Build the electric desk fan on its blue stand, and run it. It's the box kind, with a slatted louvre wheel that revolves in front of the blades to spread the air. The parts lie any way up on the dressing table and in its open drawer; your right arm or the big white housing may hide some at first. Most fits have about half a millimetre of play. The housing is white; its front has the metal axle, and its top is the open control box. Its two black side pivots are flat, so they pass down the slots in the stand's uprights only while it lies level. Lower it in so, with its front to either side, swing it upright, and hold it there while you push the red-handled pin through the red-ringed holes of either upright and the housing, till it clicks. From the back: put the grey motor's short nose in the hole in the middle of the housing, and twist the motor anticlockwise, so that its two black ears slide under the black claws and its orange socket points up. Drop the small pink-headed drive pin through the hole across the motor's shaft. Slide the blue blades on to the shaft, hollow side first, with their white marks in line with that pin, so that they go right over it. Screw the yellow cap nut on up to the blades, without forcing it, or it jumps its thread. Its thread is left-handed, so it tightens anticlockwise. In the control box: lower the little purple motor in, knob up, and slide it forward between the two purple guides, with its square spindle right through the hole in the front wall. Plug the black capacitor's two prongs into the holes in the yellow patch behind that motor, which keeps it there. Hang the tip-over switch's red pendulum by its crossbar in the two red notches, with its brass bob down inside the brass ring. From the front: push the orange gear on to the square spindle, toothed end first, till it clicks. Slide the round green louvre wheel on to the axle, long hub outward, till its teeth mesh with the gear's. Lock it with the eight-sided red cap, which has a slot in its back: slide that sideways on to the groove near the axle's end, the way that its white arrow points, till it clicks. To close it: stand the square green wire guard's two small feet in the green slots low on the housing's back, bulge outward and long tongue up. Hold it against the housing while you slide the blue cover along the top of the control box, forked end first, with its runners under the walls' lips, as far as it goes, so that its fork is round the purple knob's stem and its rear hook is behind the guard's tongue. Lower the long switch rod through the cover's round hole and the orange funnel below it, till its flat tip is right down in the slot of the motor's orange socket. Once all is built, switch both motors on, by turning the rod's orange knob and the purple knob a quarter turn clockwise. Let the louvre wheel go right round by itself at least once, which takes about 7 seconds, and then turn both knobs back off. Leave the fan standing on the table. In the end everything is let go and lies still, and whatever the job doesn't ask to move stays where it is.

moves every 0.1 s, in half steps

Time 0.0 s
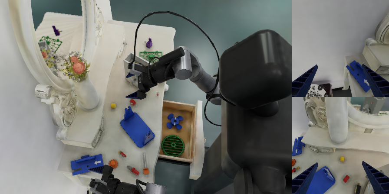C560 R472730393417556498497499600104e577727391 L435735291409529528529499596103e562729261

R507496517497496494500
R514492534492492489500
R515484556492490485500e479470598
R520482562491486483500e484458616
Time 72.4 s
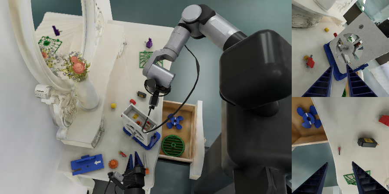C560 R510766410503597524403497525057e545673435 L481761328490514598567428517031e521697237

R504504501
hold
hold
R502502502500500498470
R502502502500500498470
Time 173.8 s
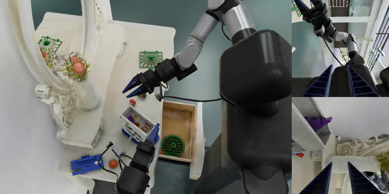C560 R472727380417528452464407508038e574668447 L506689330534500594500400500036e517657224

R516532534477528494500
R515532532475528496500
R517534532473528498500e527550494
R517534532474528500500e529554489
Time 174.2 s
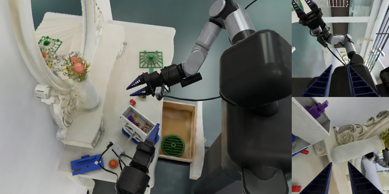C560 R475733387409522466466412533038e578676446 L506689330534500594500400500036e517657224

R517536532473528498500
R519536527473528498500
R520536525473526498500
R522538523471524497500
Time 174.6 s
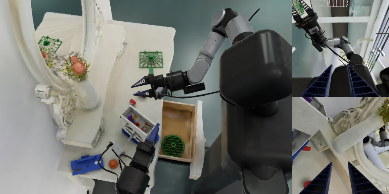C560 R479740393403518481474421556038e583686443 L506689330534500594500400500036e517657224

R522538521471524497500
R523536519471524497500
R527536518470524493500
R529536516470522493500
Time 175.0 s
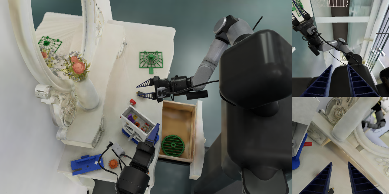C560 R484748398402520495483437576038e587693440 L506689330534500594500400500036e517657224

R530534511468522493500
R530536513470522491500
R530534511472522488500
R532532509472524488500
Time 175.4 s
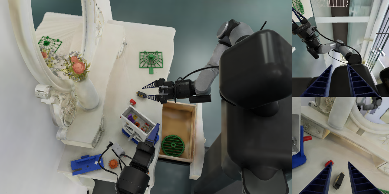C560 R491756401404527507494456589038e591696438 L506689330534500594500400500036e517657224

R532530507470524489500
R533532507470524489500
R532530507474524490500e525518482
R532532507474526490500
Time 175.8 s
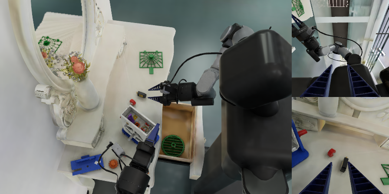C560 R498763403409538517508475596038e595700435 L506689330534500594500400500036e517657224

R530530509474528490500
R530530507474526492500
R516516501485516496500
R512516502487516496500
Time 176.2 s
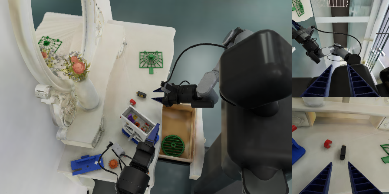C560 R503768405415546526523488597038e598703432 L506689330534500594500400500036e517657224

R513518504483518497500
R513518504484516499500
R501514506490512500500
R493512505496506501500
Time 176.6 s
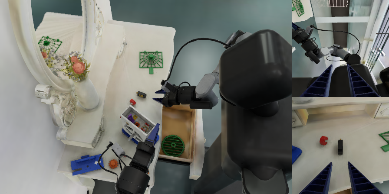C560 R505772406418549530533496594038e599705430 L506689330534500594500400500036e517657224

R488508504496504501500
R488506504
R488504502496502503500
R488506502
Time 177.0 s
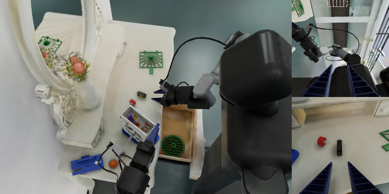C560 R503774407419550531534498594038e598705429 L506689330534500594500400500036e517657224

R490506502496502501500
R494502501
R496498499
R495498497
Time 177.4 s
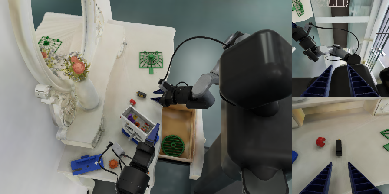C560 R502774407419550531535500594038e597706429 L506689330534500594500400500036e517657224

R495498497
R497498496
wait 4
R484508503502500502500
R471516509
R481512507
R483510507
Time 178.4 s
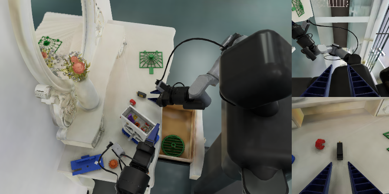C560 R498776408419549531535499594038e595708428 L506689330534500594500400500036e517657224

R481514507
R479512509
R489508506
R490506504
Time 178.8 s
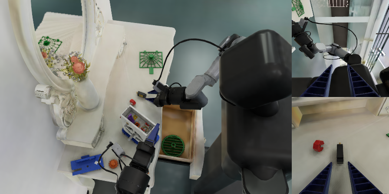C560 R495779409419549531535499594038e593709427 L506689330534500594500400500036e517657224

R488506504
R487506506
R489506506
R491506506
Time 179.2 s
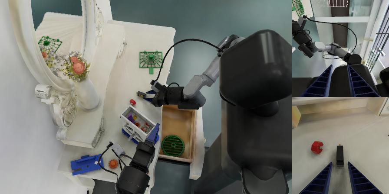C560 R493780410419549531535499594038e591709427 L506689330534500594500400500036e517657224

R488506504
R492506503
R496502503
hold
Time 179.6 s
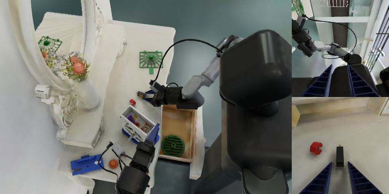C560 R492781410419549531535499594038e590710427 L506689330534500594500400500036e517657224

hold
hold
R500500500500500500462
R500500500500500500462
R500500500500500500478
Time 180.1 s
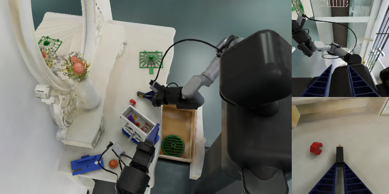C560 R492781410419549531535499594016e590709427 L506689330534500594500400500036e517657224

R500500500500500500486
R500500500500500500486
R500500500500500500486
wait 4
R500480502
R500462502
R496446511494506499490
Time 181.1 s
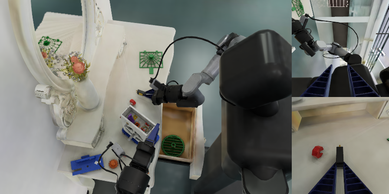C560 R492776411419550531536500593016e590707429 L506689330534500594500400500036e517657224

R497440519487514496490
R492432524481518497490
R488434524475520496490
R486434529473522496490
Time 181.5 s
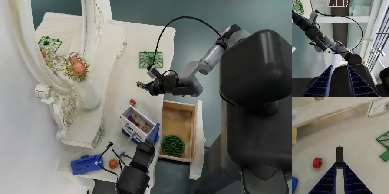C560 R491764416427560534550512586016e588700435 L506689330534500594500400500036e517657224

R487432530473522498490
R487434532475522496490e489466522
R487434532475522496490e489468518
R485432533475524498490
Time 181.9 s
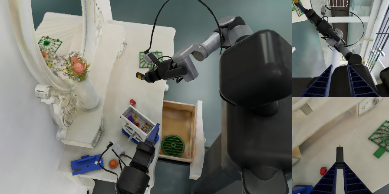C560 R490752423436570532564526572016e586692440 L506689330535500594500400500036e517657224

R487434534477524496490
R487432530477522496490
R485432531475524498490
R485432521475524498490
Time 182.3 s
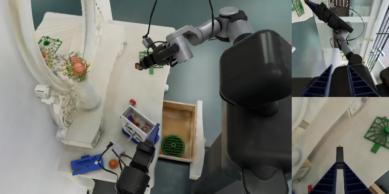C560 R488740427444577529575534556016e582684444 L506689330535500594500400500036e517657224

R487430510475524496490
R486434490475522496490
R484438476475524496490e448494494
R487450457475524494490e442496491
